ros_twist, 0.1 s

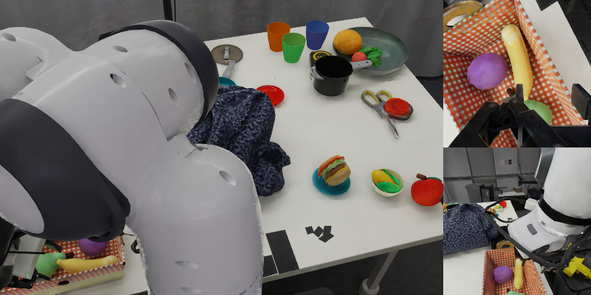R 327 254 136, 9 -31 -94, -86 45 -23, 57. Camera -175 33 965, 64 -17 -75, -25 -97 0

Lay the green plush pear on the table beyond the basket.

twist: {linear: {x: 0.024, y: 0.009, z: 0.008}, angular: {x: 0.03, y: -0.01, z: -0.72}}
gripper: {position: 0.061}
